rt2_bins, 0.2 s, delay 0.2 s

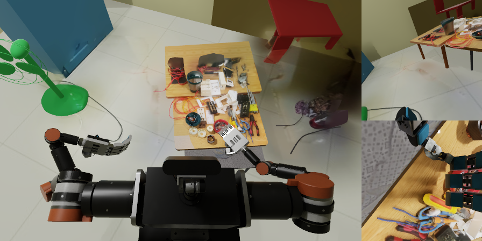R 407 -256 33, 18 -25 -95, -98 -8 -16, 47, tips -99 -59 140, -111 -128 142, -77 -133 135, -52 -151 132. L 394 491 160, 94 3 -35, 3 -100 -1, 145, tips -104 36 147, -157 205 127, -127 222 126, -95 235 127. Camera -127 14 1303, 49 3 -87, 1 -100 -2

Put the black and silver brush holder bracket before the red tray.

0 128 128 125 128 128 128 171 128 128 128 128 128 128 128 128 128 128 128 128 128 128 128 128 128 128 1 128 128 128 128 128 128 128 128 128 128 128 128
